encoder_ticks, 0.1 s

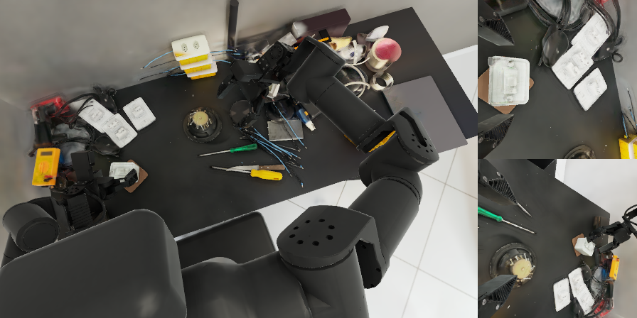R joints -32 -58 37 -91 -19 4 79, 426 -202 182, -12 70 -70, 98 17 1, 105. L joints 2 38 -16 -125 67 65 38, 391 180 63, 54 -17 -83, -29 -96 1, 105. Camera 105 -143 887, 24 -8 -97, -31 -95 0
1683,1389,2474,1010,1837,2094,2947,105,2066,2481,1866,621,2808,2792,2482,105

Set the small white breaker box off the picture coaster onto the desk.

1683,1389,2474,1010,1837,2094,2947,104,2065,2495,1827,648,2753,2755,2429,105
